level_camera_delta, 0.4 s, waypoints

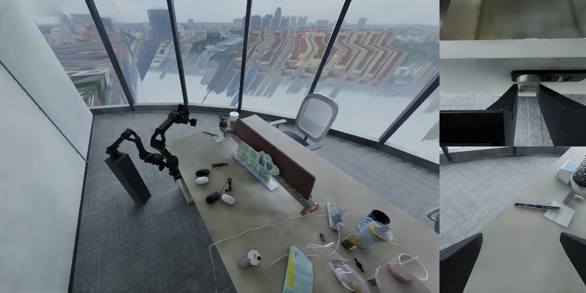R -269 706 1132, 23 66 71, 95 1 -32, 86. L -551 1135 1023, 57 74 36, 51 2 -86, 18. Camera 991, 0 66 75, 100 0 0

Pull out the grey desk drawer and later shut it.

L360499418485500525495
